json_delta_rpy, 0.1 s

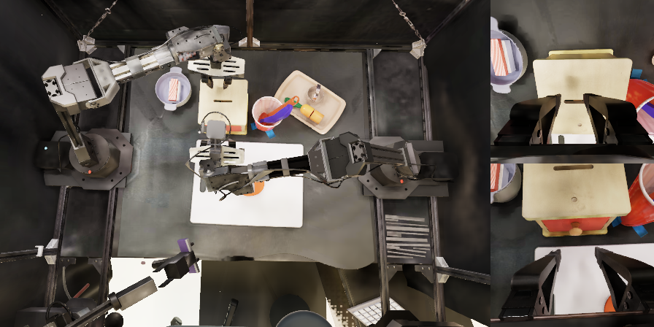R 48 71 104, 67 -1 -74, -1 -100 0, 46. L 208 82 153, -2 4 -100, -2 -100 -4, 28. Camera -201 -18 1019, 20 1 -98, 3 -100 -1

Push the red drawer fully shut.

{"right": {"position": {"x": -0.1, "y": 0.2, "z": 1.2}}, "left": {"position": {"x": -0.1, "y": 0.1, "z": 0.6}, "rotation": {"roll": 0.0, "pitch": -0.3, "yaw": 0.0}, "grip": 0.48}}
